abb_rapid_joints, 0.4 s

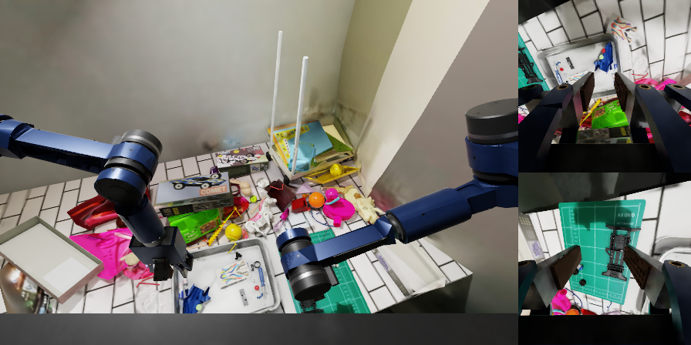R joints -29 89 -92 -120 -90 89, 232 -162 114, 2 -30 -95, -27 92 -29, 57. L joints 6 53 -114 95 -71 -94, 231 193 247, -1 0 -100, -4 100 0, 27. Torso joints 82. Base. Camera 22 -1 849, 66 0 -75, 0 -100 0
T_ROB_R: MoveAbsJ [-28.5,88.5,-91.6,-119.8,-90.3,89.0], vmax, fine, tool0;
T_ROB_R: g_MoveTo 56.7;
T_ROB_L: MoveAbsJ [5.7,53.0,-114.3,95.4,-71.4,-94.0], vmax, fine, tool0;
T_ROB_L: g_MoveTo 27.3;
Set_torso [82.1];
Set_base [0.0,0.0,0.0];

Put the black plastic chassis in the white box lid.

T_ROB_R: MoveAbsJ [-29.5,88.5,-95.7,-123.5,-91.8,97.8], vmax, fine, tool0;
T_ROB_R: g_MoveTo 56.5;
T_ROB_L: MoveAbsJ [5.2,58.1,-111.5,96.6,-71.7,-104.5], vmax, fine, tool0;
T_ROB_L: g_MoveTo 22.4;
Set_torso [42.1];
